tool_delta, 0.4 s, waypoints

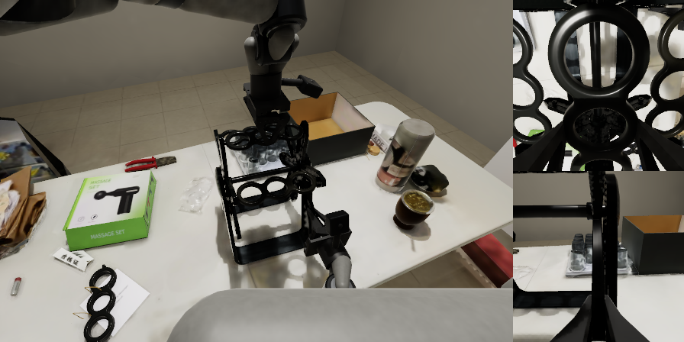R 133 520 361, -27 0 96, 96 0 27, 9. L 17 331 436, 1 100 -2, 27 -2 -96, 55. Base. Camera 679, 0 72 70, 100 0 0

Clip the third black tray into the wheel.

R500500500500500500491 L499501502500500500459
